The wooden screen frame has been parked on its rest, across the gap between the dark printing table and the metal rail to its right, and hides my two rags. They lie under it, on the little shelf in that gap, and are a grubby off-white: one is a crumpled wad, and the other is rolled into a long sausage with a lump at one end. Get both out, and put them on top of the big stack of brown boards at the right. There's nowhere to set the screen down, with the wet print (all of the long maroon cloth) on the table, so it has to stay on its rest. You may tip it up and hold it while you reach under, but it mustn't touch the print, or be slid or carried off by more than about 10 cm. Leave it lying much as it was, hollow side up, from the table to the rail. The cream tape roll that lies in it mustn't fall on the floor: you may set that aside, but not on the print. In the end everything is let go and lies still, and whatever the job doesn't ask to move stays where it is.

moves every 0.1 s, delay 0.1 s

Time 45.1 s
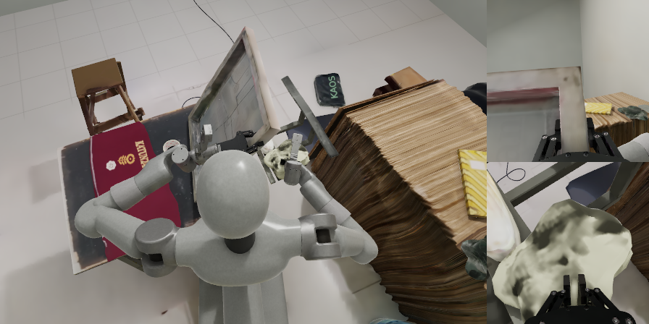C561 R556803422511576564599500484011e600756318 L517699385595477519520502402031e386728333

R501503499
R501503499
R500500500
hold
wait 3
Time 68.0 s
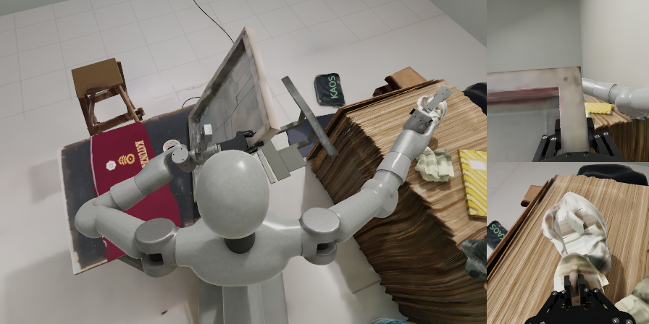C561 R695754449557558558572500430009e611720346 L517699385595477519520502402031e386728333

R497528497496500503492
R497521498497500502492
R498517499
R499512499499500501534
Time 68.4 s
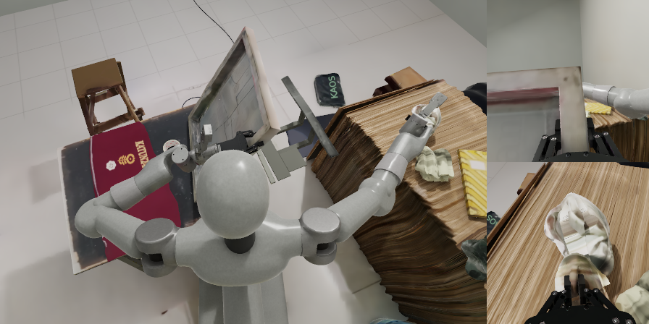C561 R694763448555562556572500430009e610721347 L517699385595477519520502402031e386728333

R499507499499500501534
R500500500500500500528
R499501500500500500509
hold
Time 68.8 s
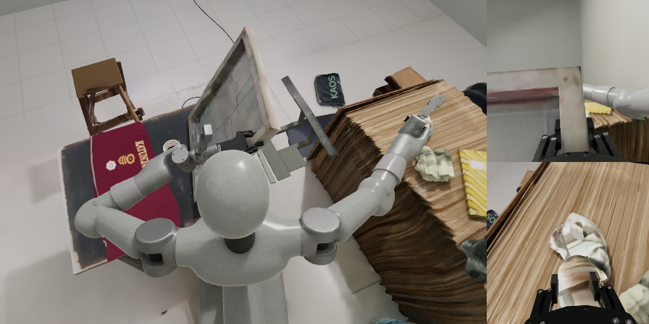C561 R694765448555562556572500430041e610721347 L517699385595477519520502402031e386728333

hold
hold
hold
R494480495500500500529
R488460490500500500529
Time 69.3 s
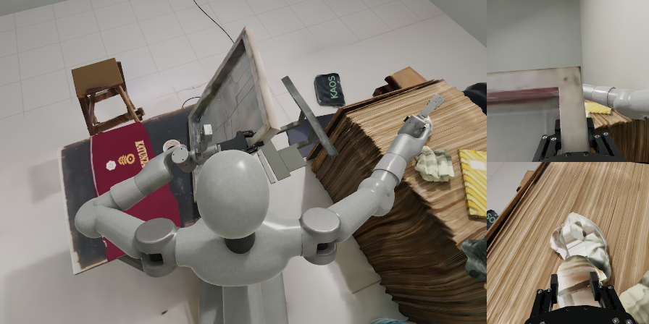C561 R692763448554564555571500430051e611723345 L517699385595477519520502402031e386728333

R478452488500500498519
R468459488
R477479495
R493495499
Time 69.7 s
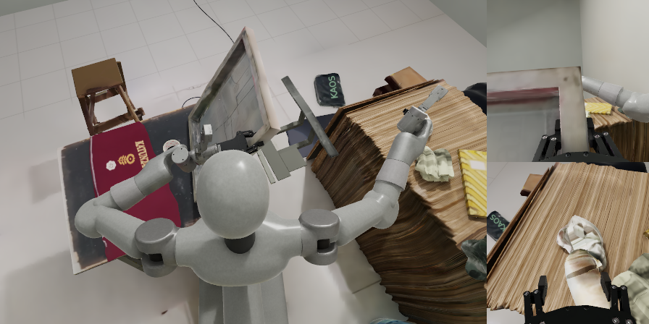C561 R683747444555562556571500430069e614726338 L517699385595477519520502402031e386728333

R500502499
hold
hold
L506504500500500501490
L511507501500500502490
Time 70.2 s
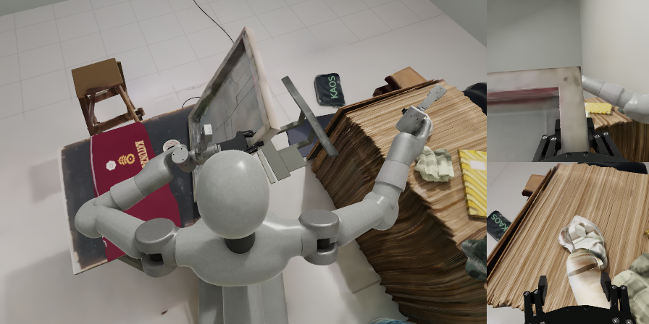C561 R683747444555563555571500430069e614727338 L517699385595477519520502402031e387728333

L513509501499501503490
L513509501499501504490
L510507501
L510507501500500503490
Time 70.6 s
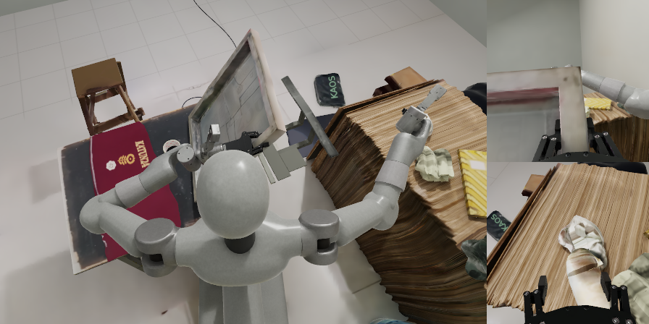C561 R683747443555563555571499430069e614727338 L522702386596481519519502402031e390729337

L511509501499500503490
L512510501499500504490
L513510501500500504490
L513510501500500504490
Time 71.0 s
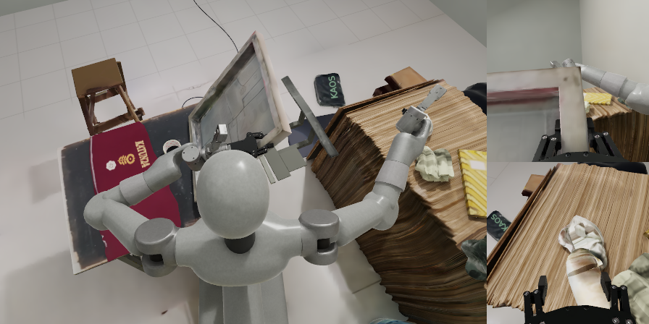C561 R683747444555563555571499430069e614727338 L527705387597485519520502402031e392730340

L513510501499500504490
L512510501499500504490
L512510501500500503490
L512511501500501503490
